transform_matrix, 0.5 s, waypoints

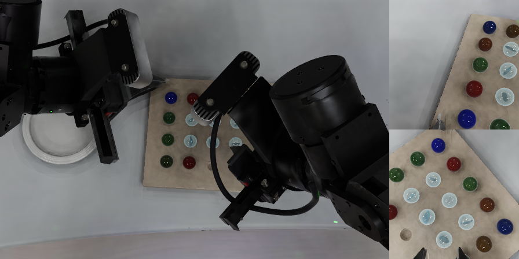R 350 -46 44, 39 42 -82, 74 -68 0, 22. L 430 51 17, 21 -82 -53, -97 -24 -1, 0. Camera 162 6 691, 30 0 -95, -3 -100 -1
right matrix: 0.555 0.736 0.387 0.350 0.603 -0.677 0.422 -0.046 0.572 0.000 -0.820 0.044; gripper: 0.022
left matrix: 0.115 -0.971 0.208 0.430 -0.518 -0.237 -0.822 0.051 0.848 -0.014 -0.531 0.017; gripper: 0.000

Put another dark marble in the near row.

right matrix: 0.648 0.698 0.305 0.381 0.634 -0.716 0.292 -0.168 0.423 0.004 -0.906 0.043; gripper: 0.021
left matrix: 0.129 -0.969 0.211 0.429 -0.530 -0.247 -0.811 0.051 0.838 -0.008 -0.545 0.014
